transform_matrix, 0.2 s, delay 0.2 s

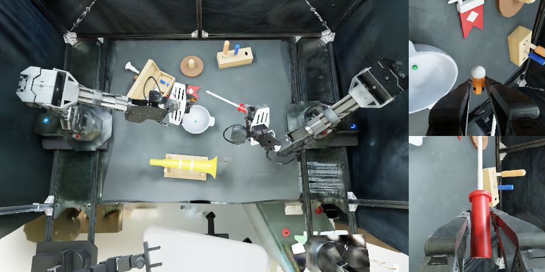R 17 -171 182, 75 34 -56, 61 -3 80, 21. L 82 29 121, 48 -41 -78, 79 -17 58, 14. Camera -266 -8 1058, 21 -1 -98, -1 -100 1
right matrix: -0.254 0.605 0.754 0.017 0.939 -0.032 0.342 -0.171 0.232 0.795 -0.560 0.182; gripper: 0.021
left matrix: 0.373 0.794 0.481 0.082 0.896 -0.173 -0.409 0.029 -0.241 0.583 -0.776 0.121; gripper: 0.014

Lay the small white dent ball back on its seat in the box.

right matrix: -0.089 0.748 0.657 0.072 0.995 0.038 0.091 -0.163 0.043 0.662 -0.748 0.210; gripper: 0.000
left matrix: 0.548 0.760 0.350 0.102 0.721 -0.216 -0.659 0.038 -0.425 0.613 -0.666 0.105; gripper: 0.000
